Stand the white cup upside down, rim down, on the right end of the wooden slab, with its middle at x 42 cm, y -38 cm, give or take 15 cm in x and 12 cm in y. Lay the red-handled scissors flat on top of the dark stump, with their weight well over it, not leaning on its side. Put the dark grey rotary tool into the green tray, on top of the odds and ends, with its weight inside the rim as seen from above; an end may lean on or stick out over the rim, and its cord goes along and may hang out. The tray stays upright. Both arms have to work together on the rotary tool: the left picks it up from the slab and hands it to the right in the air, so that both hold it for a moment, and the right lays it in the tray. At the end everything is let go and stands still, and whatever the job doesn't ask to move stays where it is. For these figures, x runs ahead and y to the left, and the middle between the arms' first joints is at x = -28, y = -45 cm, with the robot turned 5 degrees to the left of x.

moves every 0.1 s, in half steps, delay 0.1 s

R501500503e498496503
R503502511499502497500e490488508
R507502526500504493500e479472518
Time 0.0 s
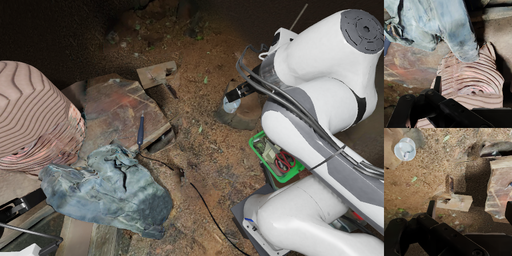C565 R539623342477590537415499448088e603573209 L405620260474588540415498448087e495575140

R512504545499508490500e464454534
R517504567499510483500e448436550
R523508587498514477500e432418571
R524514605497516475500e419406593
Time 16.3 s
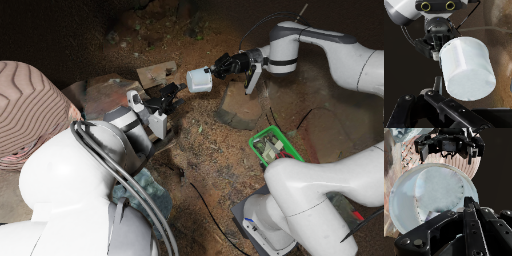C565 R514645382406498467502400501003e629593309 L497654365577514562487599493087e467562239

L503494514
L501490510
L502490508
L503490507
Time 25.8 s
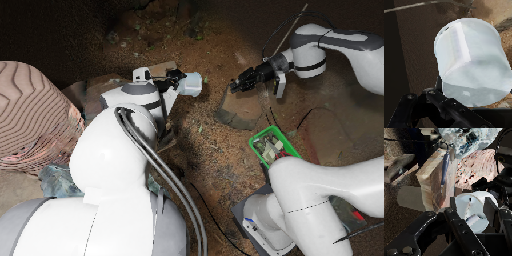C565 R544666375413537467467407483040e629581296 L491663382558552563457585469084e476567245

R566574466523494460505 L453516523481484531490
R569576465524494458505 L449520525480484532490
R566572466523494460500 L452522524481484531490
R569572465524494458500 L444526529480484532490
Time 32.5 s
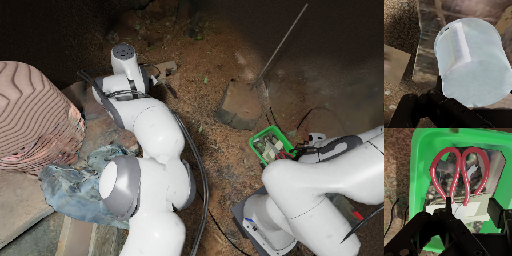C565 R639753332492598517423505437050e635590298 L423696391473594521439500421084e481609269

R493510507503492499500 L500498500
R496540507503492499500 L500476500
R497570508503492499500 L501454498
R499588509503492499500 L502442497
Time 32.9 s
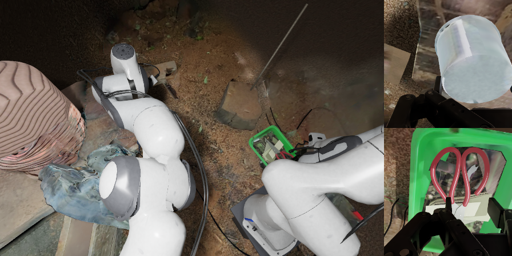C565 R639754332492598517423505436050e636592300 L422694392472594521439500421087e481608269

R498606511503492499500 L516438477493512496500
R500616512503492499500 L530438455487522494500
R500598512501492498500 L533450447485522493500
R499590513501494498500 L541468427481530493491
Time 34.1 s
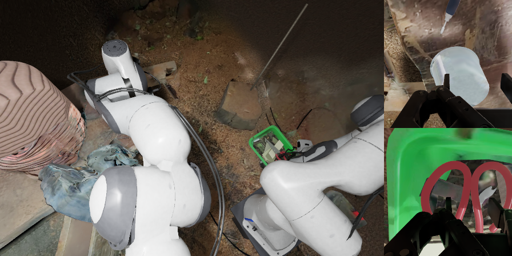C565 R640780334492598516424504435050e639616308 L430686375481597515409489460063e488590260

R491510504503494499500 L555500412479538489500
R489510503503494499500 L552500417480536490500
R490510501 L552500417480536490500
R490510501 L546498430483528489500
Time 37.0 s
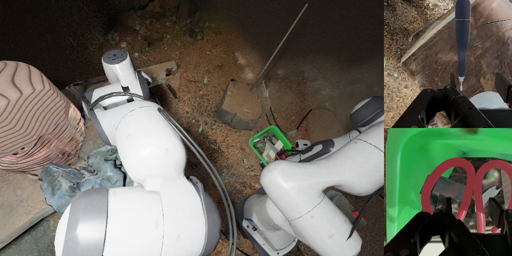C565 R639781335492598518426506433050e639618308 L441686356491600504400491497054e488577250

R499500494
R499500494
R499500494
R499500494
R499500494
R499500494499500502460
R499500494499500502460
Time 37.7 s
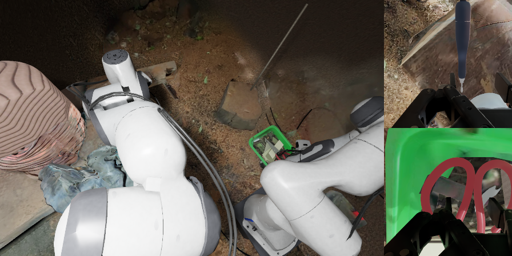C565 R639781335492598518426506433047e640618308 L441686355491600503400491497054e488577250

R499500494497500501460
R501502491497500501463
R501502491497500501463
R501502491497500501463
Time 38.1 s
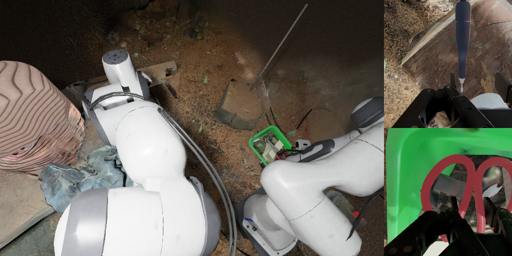C565 R639781336492598518425506434037e640617307 L441686355491600503400491497054e488577250

R501502491
R501502491
R501502491
R501502491
R501502491
R501502491
R501502491
R501502491
R501502491
R501502491
R501502491
R501502491
R501502491
R501502491
R501502491
R501502491
R501502491
R499472494 L500524507
R498442496 L500548514
R497412501 L502570520
R500414507 L502566523
R496398526 L498568529504500498495
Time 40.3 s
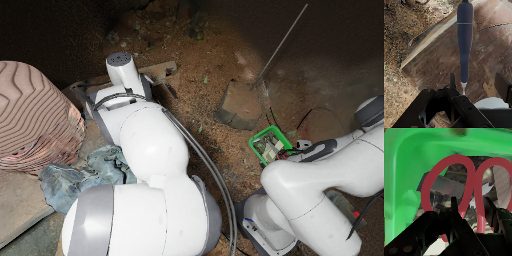C565 R638776333491598516425504434037e639612306 L442692355490599500401490498054e489580252

R488390538502500497490 L496566533507500497495
R480380547 L495568535508500498495
R483400543 L493554531508500498500
R471412558501506498490 L492548528508500498500
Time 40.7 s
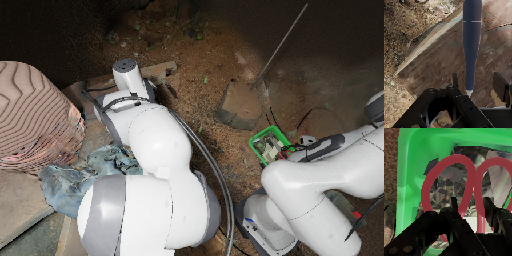C565 R637765335491598516425504434037e636602305 L442700356490599500401490497049e489585256

R460424572499512497490 L492544524507500497500
R449428586498514496490 L492542524508502495500
R457442577498510496490 L493534522508502495500
R453450584498512496490 L493536522508502498500
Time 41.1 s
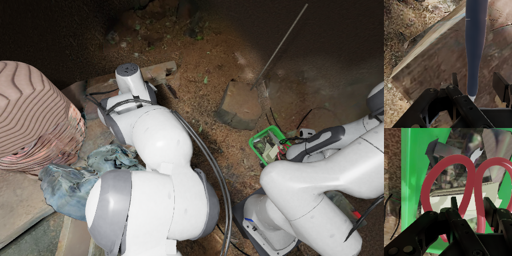C565 R631758341492599514422502438037e631594308 L442705357490599499401490496049e489588258

R453456586499516494490 L492538521508502498500
R449462593499518494490 L493542519508502498500
R457466581500514496490 L493536519508504495500
R452466585500514496490 L493528519508504495500
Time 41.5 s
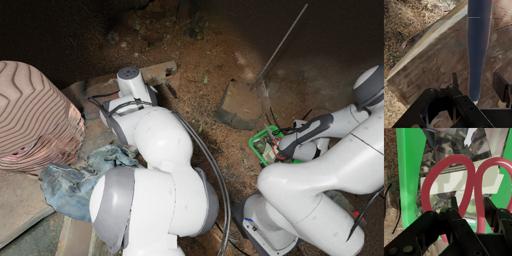C565 R624756350493599512418501443037e622591314 L442709357489599500401489496049e489590259

R453466591500516496490 L493518519508504495500
R449466600500518496490 L493512519508502495500
R460468591500514496490 L496510518509502496500
R456468597500514496490 L497510517507502497500
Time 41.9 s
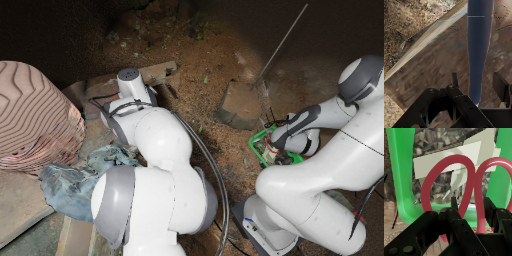C565 R617754357494599510414500449037e614589319 L441710358490599500401490496049e489591260

R454468601500516496490 L498510515507504497500
R447468608500518496490 L498510515507504497500
R455470595503514495490 L496512514507502497500
R450468599503514495490 L497512512507502497500
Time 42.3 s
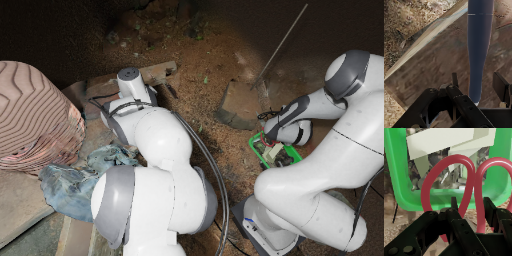C565 R610753366495600507411499455037e607588323 L442710358490599500401490496049e489591260

R447468601500516496490 L497512512507502497500
R442468608500518496490 L497512512507502497500
R453470595503514495490 L497512512507502497500
R446468598503514495490 L497512512507502497500
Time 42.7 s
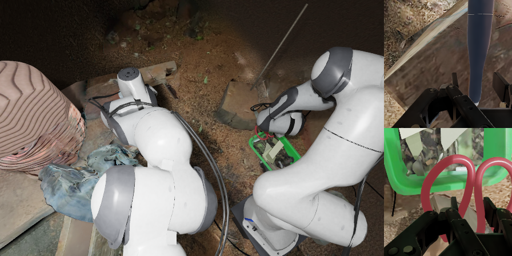C565 R603751375496600505408499461037e599587326 L442710358490599500401490496049e489591260

R443470599502516497490 L495510511507502497500
R441468607500518496490 L495508508
R452470593503514495490 L495504504
R447472597503514495490
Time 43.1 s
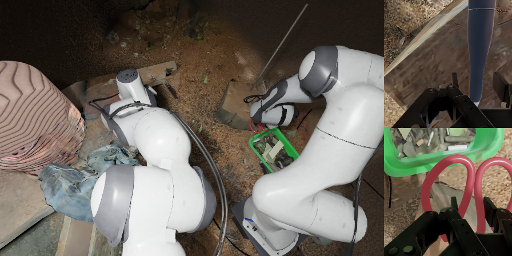C565 R596749384497600503405498467037e593587329 L441711359491600502401491496049e488592260

R444474597501516494490
R438474607500518496490
R448478595502514497490
R443482599502514497490
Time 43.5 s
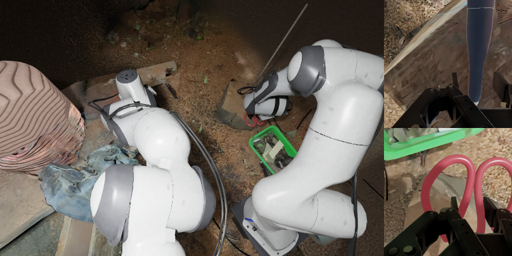C565 R589747393498600501403498474037e586588330 L441711360491600503400491497049e488592260

R442486601502516497490
R435488608501518494490
R444490594503514495490
R441508595503514495490e455544526
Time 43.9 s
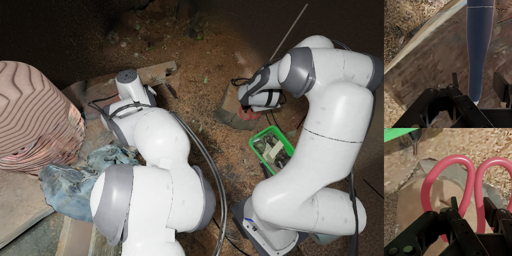C565 R583745402498600499402498481037e581590332 L441711360491600503400491497049e488592260

R439526594502516497490
R454526582503514495490
R465544568505510496490
R476552551505506496490
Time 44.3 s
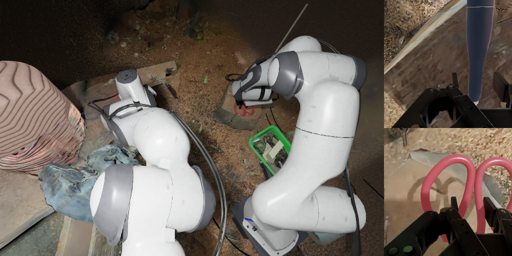C565 R577749408499600497401498487037e578596335 L441711360491600503400491497049e488592260

R484544542507504497490
R486540541508502495490
R485534543509502496490
R484528544509502496490
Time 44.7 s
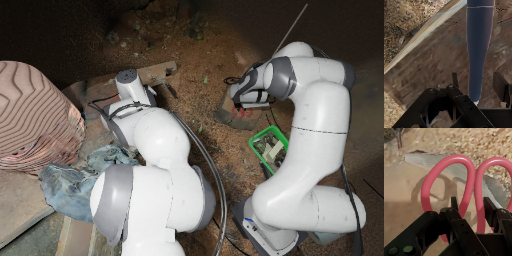C565 R578757407499600495401498488037e578602338 L441711360491600503400491497049e488592260

R481520545511502497490
R480516547512500496490
R482512548512500496490
R482510548512500496490
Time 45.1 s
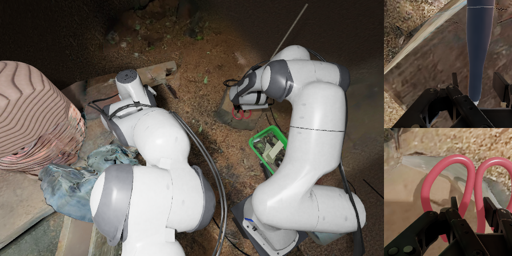C565 R578761407499600494401498488037e578605339 L441711360491600503400491497049e488592260

R482512548512500496490
R480512547514500497490
R480514547514500497490
R480508547514500497490
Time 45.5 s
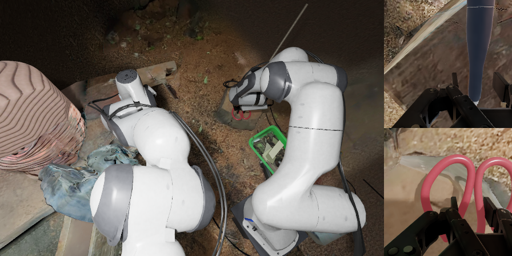C565 R578763407499600494401498488037e578607340 L441711360491600503400491497049e488592260

R480504547512500496490
R480498547512500496490
R480494547512500496490
R481492545512500496490
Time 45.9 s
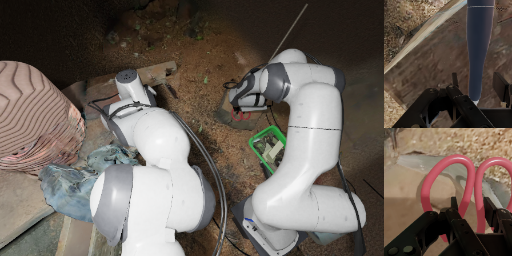C565 R578765407499600494401498488037e578609340 L441711360491600503400491497049e488592260

R481492545512500496490
R481492542512500496490
R481494542512500496490
R481494542512500496490
R481494542512500496490
R481492542512500496490
R481492542512500496490
R482494536509500496490
R485496531508500498490
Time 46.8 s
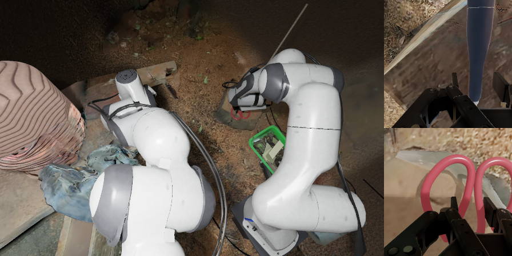C565 R577764409499600496401499487037e577609340 L441711360491600503400491497049e488591260

R489498529507502497490
R490498527507502497490
R490498527507502497490
R490496527507500497490
R489496526507500497490
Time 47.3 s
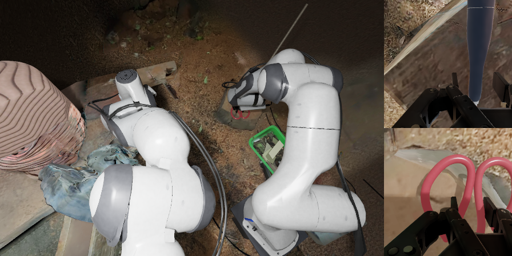C565 R577764409499600497401499488037e577609340 L441711360491600503400491497049e488591260

R489496526507500497490
R489496526507500497490
R489496526507500497490
R489496526507500497490
R491496522507500497490
R493498515
R499500506
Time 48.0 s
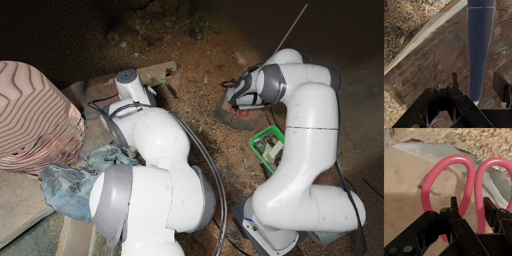C565 R575764412500600499401500488037e576609340 L441711360491600503400491497049e488591260

R502502504
R503502502
R503500502
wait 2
R502500501502500501515 L500500500500502500460
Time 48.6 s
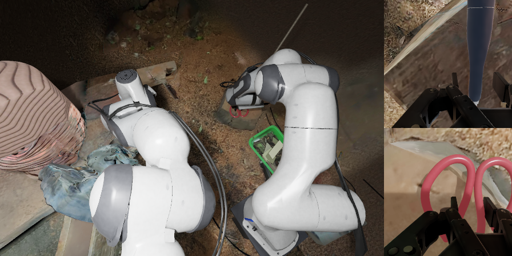C565 R575764412500600499401500488037e575610340 L441711360491600503400491497049e488591260

R502500501502500501515 L500500500500502500460
R502500501500500500515 L500500500500500500460
R503500499500500500509 L500500500500500500463
L500500500500500500471
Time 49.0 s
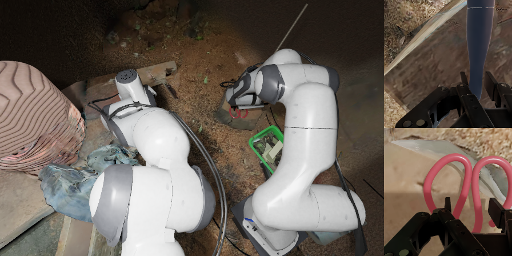C565 R575764413500600500401500488052e575610340 L441711360491600503400491497021e488591260

R502502497 L500500500500500500478
R502502497 L500500500500500500478
R502502497 L500500500500500500478
R502502497
R502502497
R502502497
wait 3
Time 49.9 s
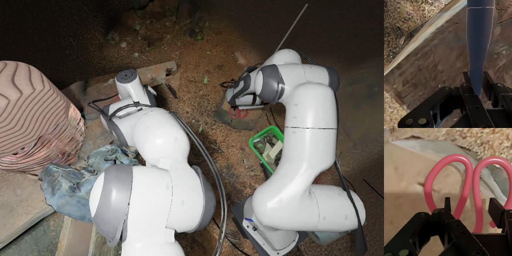C565 R575764413501600500401501488052e575610340 L441711360491600503400491497021e488591260

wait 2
R496456495 L507458504
R489412491501498503500 L513416510
R472380469501490510500 L544394520503494492490
R454358441501482517500 L574386525502486485490
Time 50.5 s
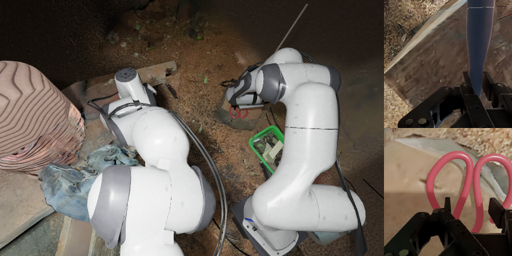C565 R575759414500600501401500487052e576605339 L443706362493600505400493497021e488589259

R448364421499476521500 L593408525501482479490
R452378411501474522500 L598438523502480478490
R456394412502474520500 L596462524502480478490
R458404415503474518500 L597480525502478478490
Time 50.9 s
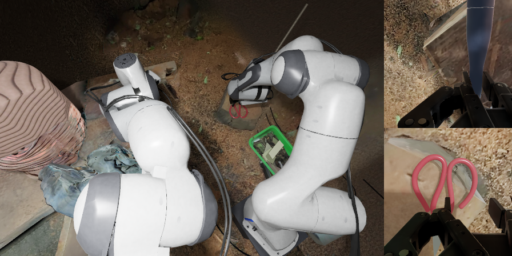C565 R567742407490599501403490478052e581591332 L456694366503600509401504490021e488584255

R456408419502474520500 L599486526501478475490
R456408423502476520500 L598486528501476475490
R455406428501478522500 L597486530502476473490
R457406429499480525500 L594486530504476472490
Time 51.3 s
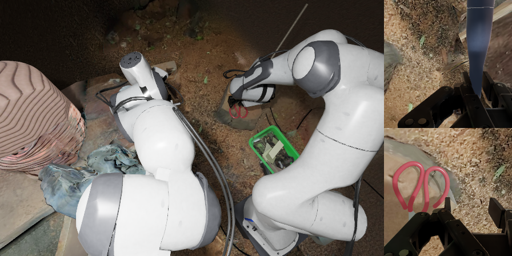C565 R560732399480598501407481467052e588581325 L470694369514598512403516481021e489583255

R457406429496482526500 L591486531504478472490
R457406429493484526500 L589490532505478473490
R456406430492484528500 L585492534505476473490
R457406433490484527500 L579496535507476474490
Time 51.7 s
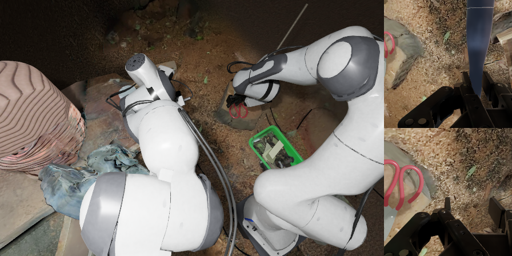C565 R553720392467594498413469461052e595574317 L483693372526595517409530473021e490584255

R457406433489484529507 L578500537507474474490
R456406435488486530507e524456435 L576502538508474472490
R455408437490486531505e521460440 L571504537507476474490
R454408438489488533500 L568508538505476473490
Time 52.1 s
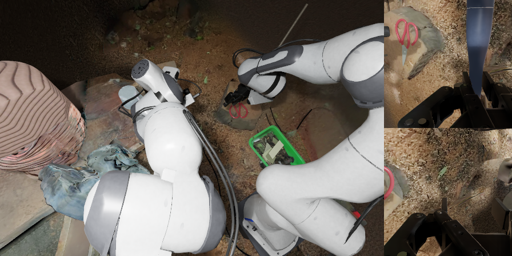C565 R547708385453588491421454459059e600569310 L495694376536590524417543465021e490584255

R454410441489488533500 L568510538505476473490
R457416445491488530500 L563512539507476474490
R466434456493490522500 L546512536504480482490
R471442459496490518506 L538514533504484486490
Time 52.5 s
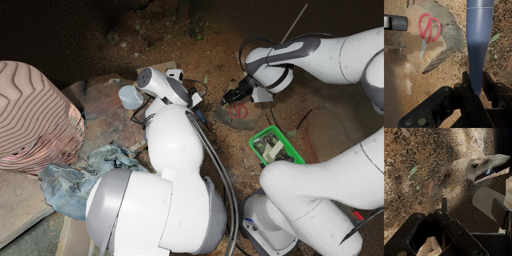C565 R541697379441579485431441458059e604566304 L505694378545584530427554459021e490585255

R474448463495492516506 L531514533504486486490
R476450464495492516500 L528512534504486486490
R480454468496492514500 L527514533503488488490
R482458472497494512500 L520514532504490490490
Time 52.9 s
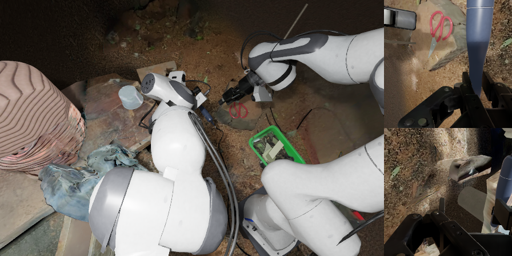C565 R537692376436574481437435459065e605565302 L510695380549581534433559456021e491586256

R485464474498494511500 L519512530503492492490
R486466477499494509500 L516512531504492493490
R486466477499494509500 L514512530503494495490
R486466477499496509500 L515512528503494495490
